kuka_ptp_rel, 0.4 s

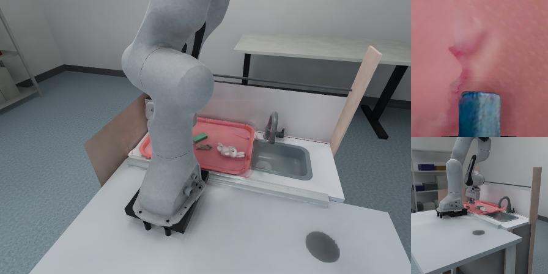R joints -29 23 33 -164 -86 169 132, 226 126 46, -8 2 -100, 4 -100 -3, 14. Camera -404 -233 541, 76 26 -60, 32 -95 0

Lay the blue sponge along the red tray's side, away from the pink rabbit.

PTP_REL {A1 0.44, A2 2.81, A3 -0.60, A4 1.54, A5 -4.28, A6 -1.08, A7 3.96}
GRIP(11.1)
